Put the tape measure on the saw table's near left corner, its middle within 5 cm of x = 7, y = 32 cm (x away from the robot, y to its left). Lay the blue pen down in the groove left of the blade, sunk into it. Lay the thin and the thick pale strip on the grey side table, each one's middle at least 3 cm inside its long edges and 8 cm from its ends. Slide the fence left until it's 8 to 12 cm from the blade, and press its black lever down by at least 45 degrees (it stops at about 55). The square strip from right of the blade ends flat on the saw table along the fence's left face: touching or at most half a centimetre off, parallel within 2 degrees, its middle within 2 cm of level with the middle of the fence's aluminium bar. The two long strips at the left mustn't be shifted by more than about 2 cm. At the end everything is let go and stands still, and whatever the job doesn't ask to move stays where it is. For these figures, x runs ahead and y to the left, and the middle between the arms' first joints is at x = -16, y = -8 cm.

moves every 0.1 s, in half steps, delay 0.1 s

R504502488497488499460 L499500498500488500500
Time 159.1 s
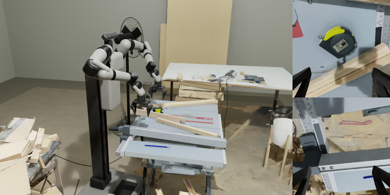C520 R492672643501600497594498465089e423584612 L521674729499600499406499535089e492587800

R510504480497474497460 L502498493500476500500
R511506466495466498460 L501498491500468500500
R511506460495464498480 L498496484497468499500e521520482
R510508462495462498500e488474508 L497498486498466501500e521524482
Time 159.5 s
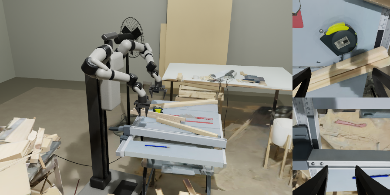C520 R495672640504600496599495483036e421582612 L522675730499600500401499517089e494590799

R509508461495462498500e490476508 L502496489500466500500
R518502462494462494500 L509496488501464496500
R525498463493460492500 L490506491501464502500
R520502461494462494500 L483510487498466505500e514558486
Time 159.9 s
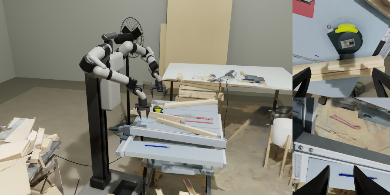C520 R497674632506600495599495511034e419578613 L523673730501600501400501490089e497598797

R520504461494462494500 L492506490499466503500
R519504464495462493500 L504500494500462500500
R519506464496462495500 L506496487497460499500
R515508465496462495500 L520482495502456493500e502290416
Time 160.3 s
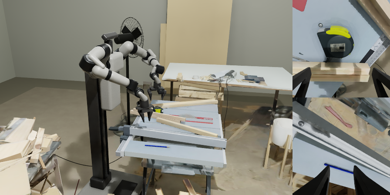C520 R501674624512599493592492538034e419578613 L517678729494600501405495469089e499599793

R518508466494462496500 L545470495502454482500e494312405
R518508472496460495500 L540498494503466484500e500378411
R520508472496460495500 L543522489503480484500e511444428
R519510470496460495500 L531536479499496490500
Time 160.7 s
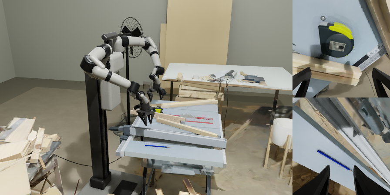C520 R503675616516598493579492561034e421579613 L520679730497600501415498448089e500575781

R520510472497460497500 L501552478
R518510474499460496500 L492540494
R518510474498460494500 L497516499e504486469
R517512475497462497500 L504498492e498468465
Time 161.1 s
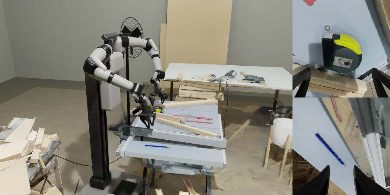C520 R507676608521598494559492581034e424582612 L521687728498600501415499447089e503577776

R515514478497462497500 L508490487
R517516481499460496500 L508490482
R513520483497460497500 L502496489
R510526486497462497500 L501500496e497476469
